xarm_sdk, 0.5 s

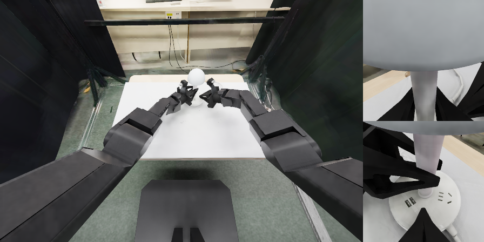R 683 -82 56, 49 72 -50, 82 -57 -1, 0. L 716 -48 84, 68 -73 -2, -73 -68 1, 22. Base. Camera 216 26 585, 51 0 -86, 0 -100 0
right.set_servo_cartesian([683.4, -81.5, 55.9, -179.3, -59.9, 55.0])
right.set_gripper_position(0)
left.set_servo_cartesian([716.5, -47.7, 84.2, 161.5, -89.0, -28.5])
left.set_gripper_position(188)
base.move(0.0, 0.0, 0.0)

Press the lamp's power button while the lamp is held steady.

right.set_servo_cartesian([685.7, -78.4, 44.9, -179.3, -59.9, 55.0])
left.set_servo_cartesian([716.6, -47.6, 84.2, 162.1, -89.0, -29.1])
left.set_gripper_position(36)
